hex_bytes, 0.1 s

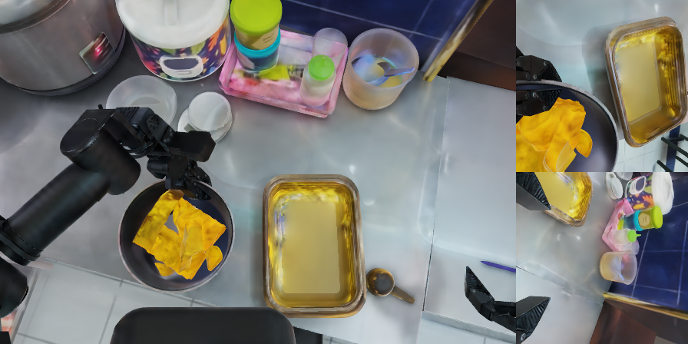R 408 812 91, -23 60 77, 96 0 29, 103. L -117 969 245, 41 86 -30, -34 -16 -93, 8. Camera 1115, 0 96 29, 100 0 0

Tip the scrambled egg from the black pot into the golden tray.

800800800800800800000853815779800800800FFF
